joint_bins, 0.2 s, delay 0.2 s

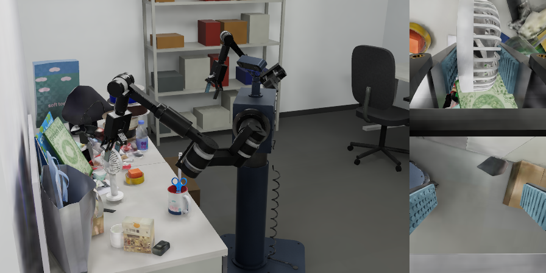R joints 52 0 -108 103 123 -20, 351 -487 204, 29 1 -96, 64 -75 19, 84. L joints -33 33 -58 80 -106 23, 579 502 204, 30 -16 -94, 47 88 0, 37. Torso joints 81. Base. Head 50 37. Camera -109 2112 911, 18 -92 -34, -98 -19 0

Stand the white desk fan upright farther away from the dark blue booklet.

128 128 128 128 128 128 255 128 128 128 128 128 128 0 128 128 128 128 128 128
